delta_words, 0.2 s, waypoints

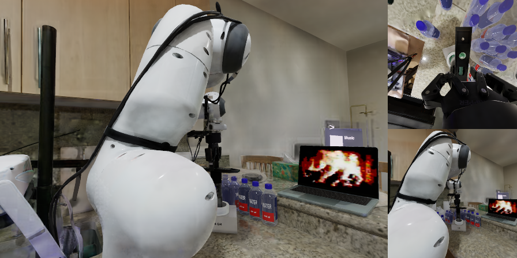R 90 149 872, -1 100 -1, 49 1 87, 56. Camera 406, 0 -4 100, 100 3 0

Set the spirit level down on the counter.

R right 1 down 1 near 1 tipaway 1 tipright 1 close 41
